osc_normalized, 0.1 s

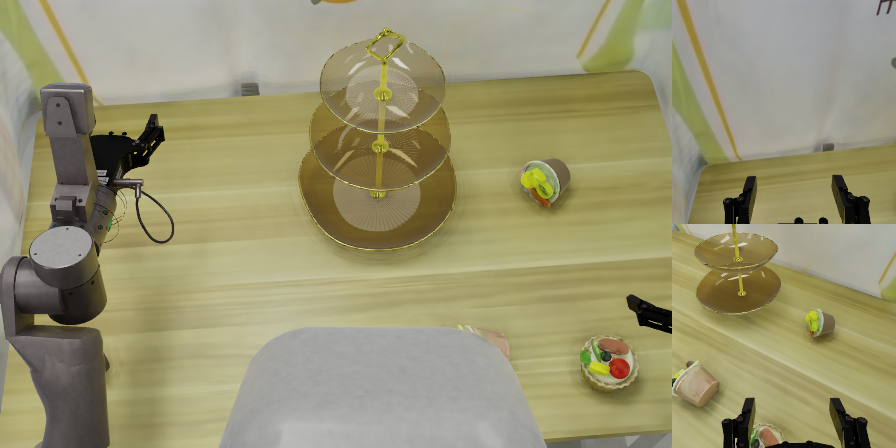R 334 -379 188, 74 40 -54, 49 -87 3, 70. L 577 241 242, 95 -12 -28, -12 -99 2, 70. Camera -79 27 1047, 52 -4 -85, -7 -100 0

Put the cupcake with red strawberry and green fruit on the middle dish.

[-0.055, -0.008, -0.077, 0.002, -0.011, -0.023, -1.00, 0.000, 0.000, 0.000, 0.000, 0.000, 0.000, -1.00]
